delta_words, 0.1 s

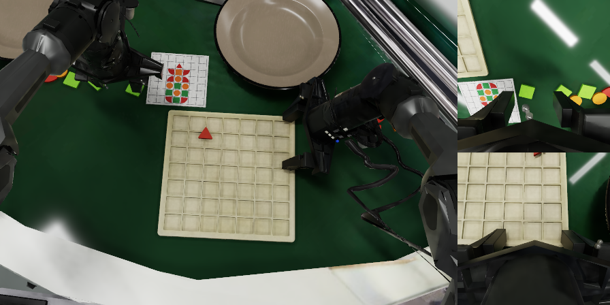R 149 844 356, -51 86 2, 3 0 100, 76. L -140 789 428, 4 99 11, -99 3 13, 48. Camera 865, 5 93 36, 100 -5 0

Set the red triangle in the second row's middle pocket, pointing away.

R right 3 down 16 near 9 tipnear 3 tipright 1 open 1 L right 38 down 10 near 6 tipnear 2 open 16
